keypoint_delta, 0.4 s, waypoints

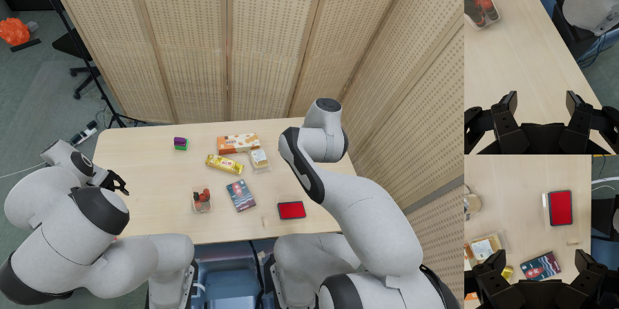R 265 810 486, -2 100 1, 0 1 -100, 85. L -436 939 385, 39 90 -18, -37 -2 -93, 61. Camera 1131, 1 84 55, 100 -2 0

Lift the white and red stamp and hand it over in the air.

L409564483519476476536477457
